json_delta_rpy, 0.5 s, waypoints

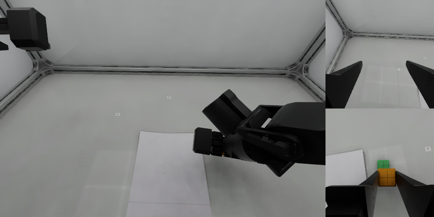R 251 -168 68, 48 -11 -87, -19 -98 1, 26. L 356 307 309, 76 4 -65, 5 -100 0, 86. Camera 42 11 439, 70 -1 -72, -1 -100 1

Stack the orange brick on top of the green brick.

{"right": {"position": {"x": 25.1, "y": -1.7, "z": -11.2}, "rotation": {"roll": -0.1, "pitch": 0.1, "yaw": 0.5}, "grip": 0.16}}
